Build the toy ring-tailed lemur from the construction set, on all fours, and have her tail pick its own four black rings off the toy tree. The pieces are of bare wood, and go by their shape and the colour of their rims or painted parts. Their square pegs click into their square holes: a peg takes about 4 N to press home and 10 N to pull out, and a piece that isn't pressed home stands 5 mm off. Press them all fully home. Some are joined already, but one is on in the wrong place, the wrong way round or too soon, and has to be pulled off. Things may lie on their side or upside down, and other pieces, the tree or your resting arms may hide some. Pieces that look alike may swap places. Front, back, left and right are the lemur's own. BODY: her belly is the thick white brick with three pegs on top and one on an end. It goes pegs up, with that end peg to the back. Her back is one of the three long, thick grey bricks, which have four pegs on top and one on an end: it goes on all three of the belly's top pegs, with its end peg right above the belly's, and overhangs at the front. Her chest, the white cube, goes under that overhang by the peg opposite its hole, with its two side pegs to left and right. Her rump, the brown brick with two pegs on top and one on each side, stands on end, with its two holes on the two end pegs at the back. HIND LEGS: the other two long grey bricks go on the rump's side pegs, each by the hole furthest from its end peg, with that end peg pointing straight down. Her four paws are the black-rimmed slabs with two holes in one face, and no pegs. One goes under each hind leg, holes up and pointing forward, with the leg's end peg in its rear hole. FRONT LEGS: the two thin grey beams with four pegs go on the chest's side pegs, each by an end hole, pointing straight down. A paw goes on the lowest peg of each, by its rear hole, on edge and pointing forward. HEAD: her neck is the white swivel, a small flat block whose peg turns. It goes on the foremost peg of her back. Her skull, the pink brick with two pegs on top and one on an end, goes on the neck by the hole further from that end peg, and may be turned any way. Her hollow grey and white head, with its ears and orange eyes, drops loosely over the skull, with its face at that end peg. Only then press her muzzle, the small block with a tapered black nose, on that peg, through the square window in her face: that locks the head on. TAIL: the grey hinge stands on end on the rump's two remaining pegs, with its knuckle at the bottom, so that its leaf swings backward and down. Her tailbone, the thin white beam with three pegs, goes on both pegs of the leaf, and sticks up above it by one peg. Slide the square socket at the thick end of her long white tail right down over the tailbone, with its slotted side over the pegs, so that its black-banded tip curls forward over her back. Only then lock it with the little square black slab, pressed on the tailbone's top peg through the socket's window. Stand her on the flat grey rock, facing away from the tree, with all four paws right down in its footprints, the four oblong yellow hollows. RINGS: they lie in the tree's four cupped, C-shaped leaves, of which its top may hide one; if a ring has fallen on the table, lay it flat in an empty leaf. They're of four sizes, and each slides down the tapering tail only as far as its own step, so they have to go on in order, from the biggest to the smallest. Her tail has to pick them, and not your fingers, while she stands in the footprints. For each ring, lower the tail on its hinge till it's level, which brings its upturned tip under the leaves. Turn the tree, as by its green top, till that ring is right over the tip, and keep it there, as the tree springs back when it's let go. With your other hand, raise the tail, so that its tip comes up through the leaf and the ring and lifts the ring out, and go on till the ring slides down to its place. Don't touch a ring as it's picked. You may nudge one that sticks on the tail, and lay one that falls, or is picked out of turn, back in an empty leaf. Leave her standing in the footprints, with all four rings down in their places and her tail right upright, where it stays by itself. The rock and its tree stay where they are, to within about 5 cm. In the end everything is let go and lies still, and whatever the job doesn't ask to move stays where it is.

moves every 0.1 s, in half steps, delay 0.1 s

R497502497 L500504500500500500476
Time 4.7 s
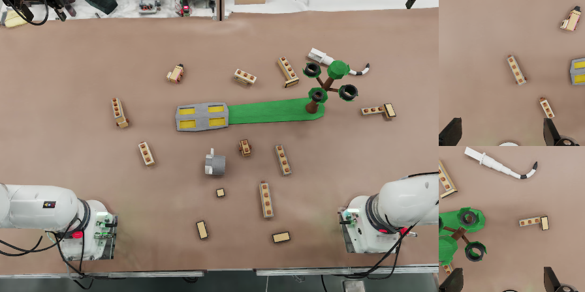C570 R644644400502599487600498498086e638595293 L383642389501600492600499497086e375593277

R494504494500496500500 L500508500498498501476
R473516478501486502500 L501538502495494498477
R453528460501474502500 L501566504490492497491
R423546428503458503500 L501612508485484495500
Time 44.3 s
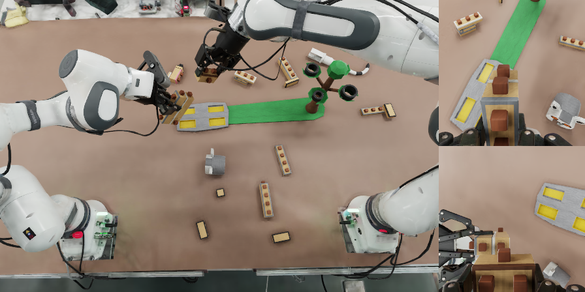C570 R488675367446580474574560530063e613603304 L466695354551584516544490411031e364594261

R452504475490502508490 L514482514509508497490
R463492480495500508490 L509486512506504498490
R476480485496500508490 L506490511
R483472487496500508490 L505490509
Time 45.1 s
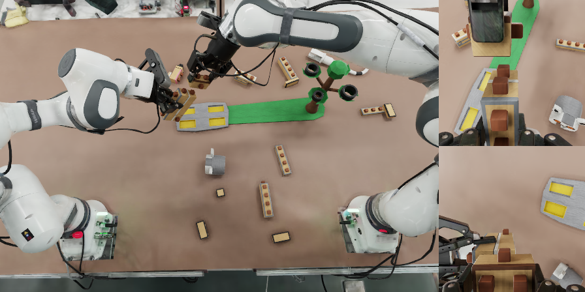C570 R483680365445579472574561527063e610606308 L467693355553583517540493408031e363594262

R487474488496500508490 L505492509
R487474488496500508490 L505494507
R487474488496500508490 L502498506
R490476489498500507490 L501500504
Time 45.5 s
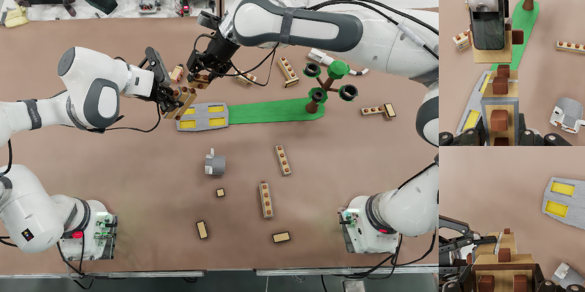C570 R482679364444578472574562526063e610606308 L468692356554583517539494408031e363594262

R495484493
R501490496
R505494496
R505494496
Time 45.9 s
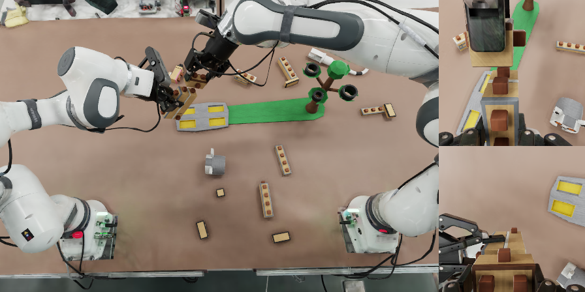C570 R481677364443577471573564525063e610606308 L468692356554582517539494408031e363594262

R505494496
R505494496
R506494498
R506494498
R506496498
R506496498
R506496498
R508496497
R508496497
R508496497
R508496497
R508496497
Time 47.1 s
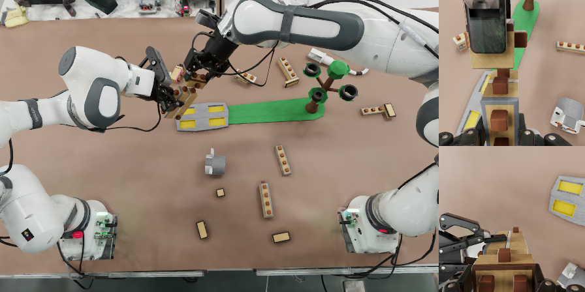C570 R480677364442576471573564525063e610606308 L468692356554583517539494408031e364594263

R508496497
R508500497
R508502497
R508506497
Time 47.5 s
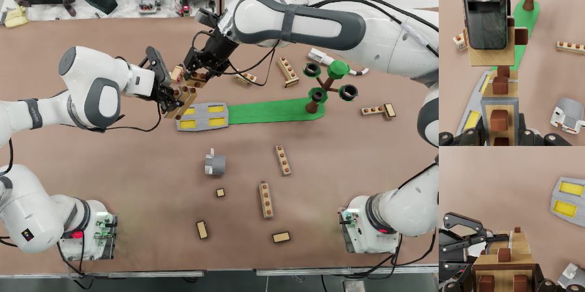C570 R480676364442576471572564526063e610606307 L468692356554583517539494408031e364594263

R508506497
R508506497
R507506495
R505504496
R505504496
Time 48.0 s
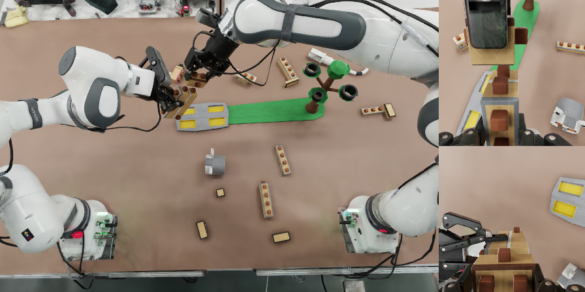C570 R481676364442576471572564526063e611605307 L468692356554583517539494408031e364594263

R505502496
R505502496
R501506496
R498510494
R495514493
R492518495
R492516496
R493514498
R494510500
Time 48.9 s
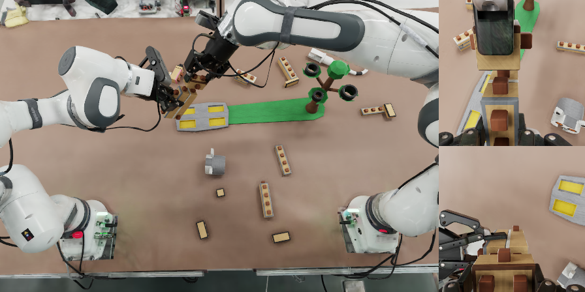C570 R481677363442576471572564526063e610605307 L468692356554583517539494408031e364594263

R494508500
R494508500
R494508500
R494508500
R494508500
R494508500
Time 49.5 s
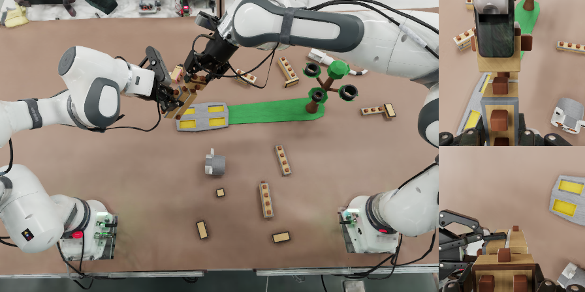C570 R480677363442576471572564526063e610605307 L468692356554583517539494408031e364594263

R494506502
R494504502
R494504502
R494504502
R494504502
R494502502
R496502501
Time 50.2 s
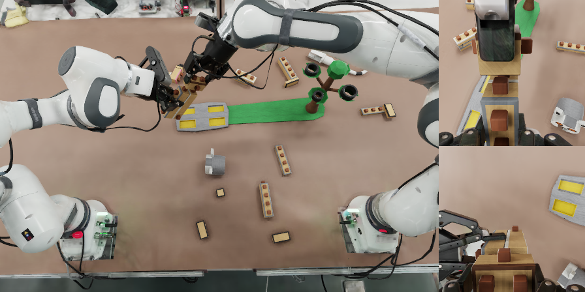C570 R480678362442576471572564526063e610606307 L468692356554583517539494408031e364594263

R497500503
R499498503
R499498504
R499498504
R499498504
R499498504
R499498504
R499498504
R499498504
R494498502499500498490
R492496501499502496490
R492498501
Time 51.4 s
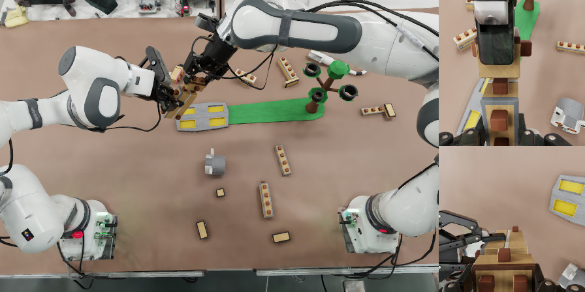C570 R480678362442576471572564526063e610606307 L468692356554583517539494408031e364594263

R494498500
hold
hold
hold
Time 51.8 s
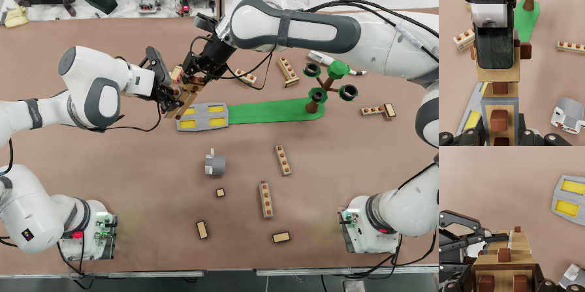C570 R479678362442576471572565526063e610606308 L468692356554583517539494408031e364594263

hold
hold
hold
R503500497
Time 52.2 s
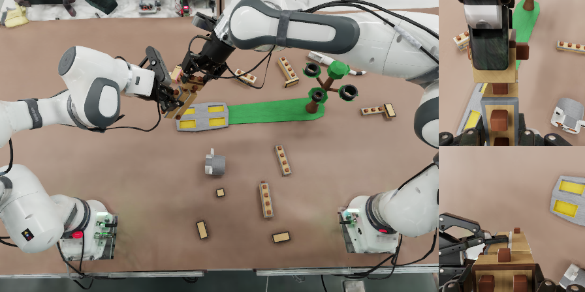C570 R478678362443577472573563525063e609606308 L468692356554583517539494408031e364594263

hold
R501502497
R499506498
R499506498
R499504498
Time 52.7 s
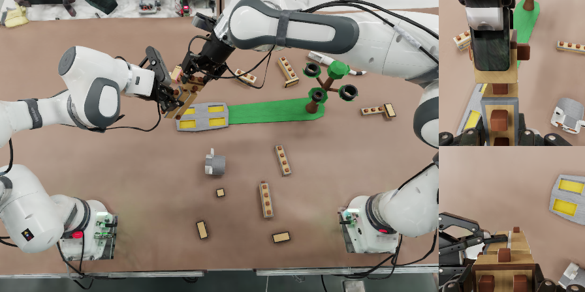C570 R479678362443577471574563524063e609606308 L468692356554583517539494408031e364594263

hold
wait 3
R500502500 L499496498
R497502499 L499492498
R497504499 L499492498
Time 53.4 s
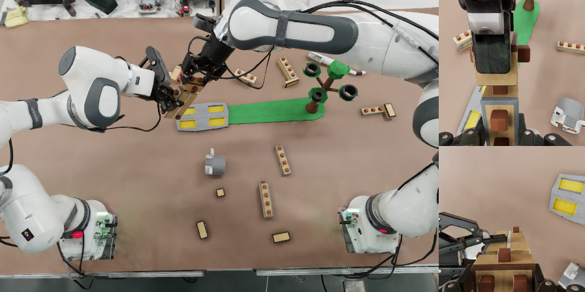C570 R478679362443577471574563524063e609607308 L468692356554583517539494408031e364594263

R495506498 L499492498
R495508498 L499494496
R496508499 L499494496
R494510500 L499494498
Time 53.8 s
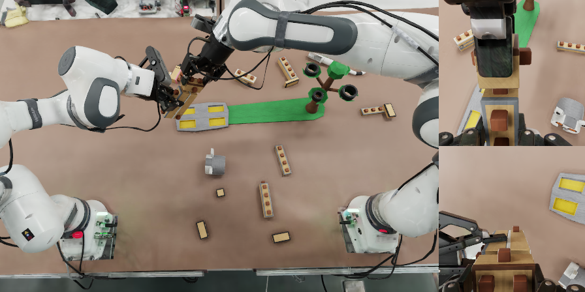C570 R478679362444577471574563525063e609607308 L468692356554583517539494408031e364594262

R491510499 L497494499
R487518494 L503484503501498497490
R483526489500500500490 L510474509503498497490
R483528487 L516464513504498494490
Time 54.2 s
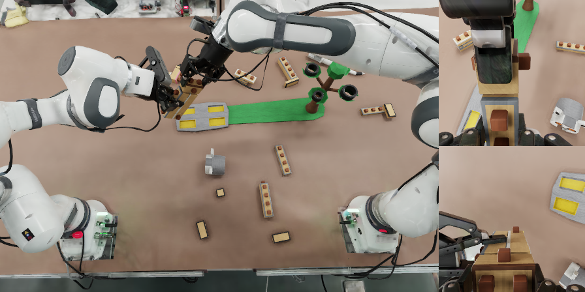C570 R477680361444577471574563525063e608607308 L468691356554583517539494408031e364594262

R483532483497498499490 L523452517507496491490
R482538479 L529442521509496490490
R478542474 L535430526510496488490
R477546472496498499490 L541420532512494485490
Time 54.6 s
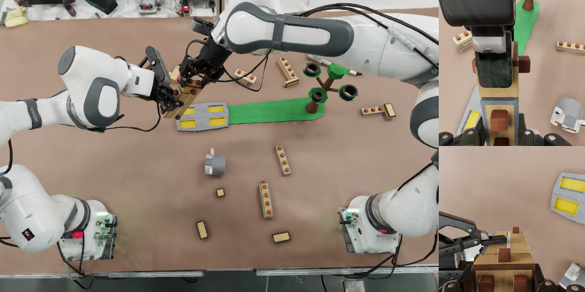C570 R477681361444577471574563525063e608607309 L468691356554583517539494408031e364594262

R476550468495496498490 L547410534513494483490
R476550468495496498490 L547410534513494483490
R476550468495496498490 L547412534513494483490
R476552468493496498490 L547412534513494483490
R478552468493496498490 L547412534513494483490
R482542475496498499490 L537430525510496486490
R486534480 L528444519507496489490
R488528483 L523454515505498492490
R491524486498500501490 L519462510504498494490
R491524486 L519464510504498494490
R495518491 L514470508502498495490
R497514492 L511476507
R499510496 L508482504501498497490
R501506497 L505486502
R504502501 L502492499500500500490
R505500502 L499496498
R506498504 L499498496
R506498504
R506498504
R506498504
R506498504
R506498504
R506498504
R506500504
R505500502
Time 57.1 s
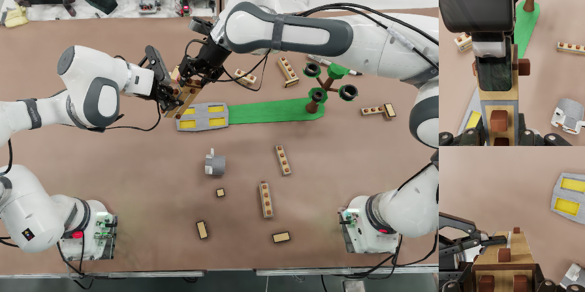C570 R477680361444577471574563525063e608607309 L468691356554582518539494408031e363594262

R505500502
R505500502 L499502496
R505500502501502502523 L499502496
R505502502501502502523 L499502496
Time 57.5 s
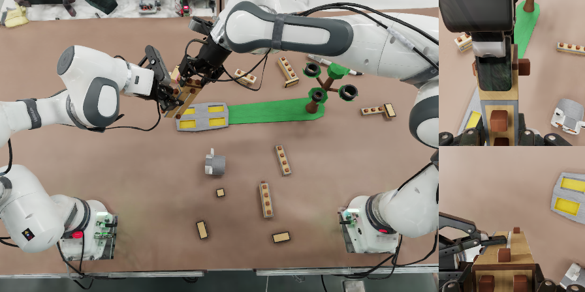C570 R477680361444577470574563525063e608608309 L468691356554582518539494408031e363594262

R505502502501502502523 L499502496
R504502501501502502515
R500500494
R497500486
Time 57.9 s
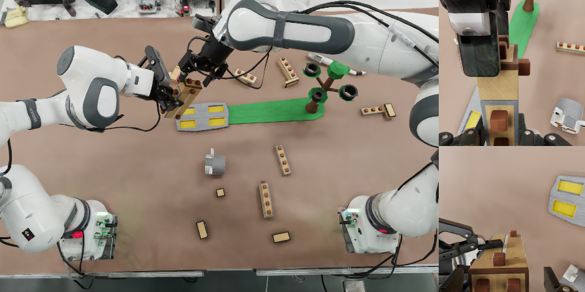C570 R478680363444577471574563524086e608608309 L468691356554582518539494408031e363594262

R494500483
R494500483
R494500483
R494500483
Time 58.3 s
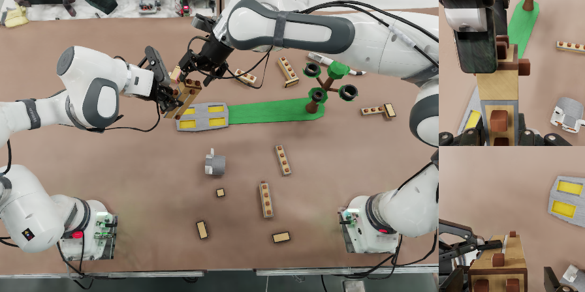C570 R478680364443577471574563524086e608608309 L468691356554583518539494408031e363594261

R494500483
R494500483
R495502485
R498502490
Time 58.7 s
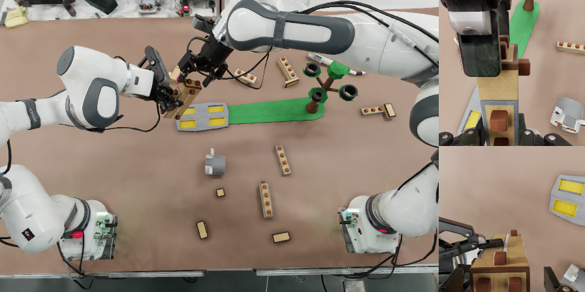C570 R477680362443577471574563524086e608607309 L468691356554583518539494408031e363594261

R501502496
hold
hold
hold
R503498501
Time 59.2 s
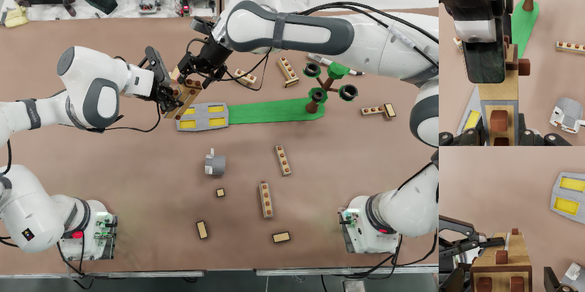C570 R477680362443577470574563524086e608607309 L468691356554583518539494408031e363594262

R504494501
R514480503
R524468508
R544452520
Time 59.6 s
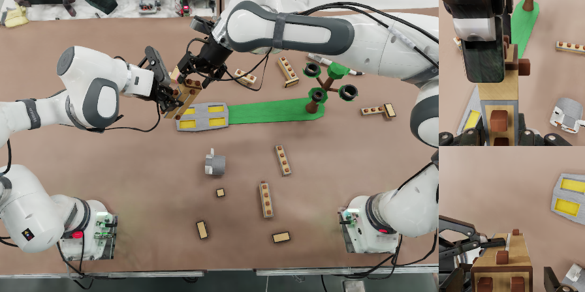C570 R477680362443577471573564524086e609607309 L468691356554582518539494408031e363594262

R564442530501500497500
R587458547506498494476
R601476561509500490476
R614520578514500486478
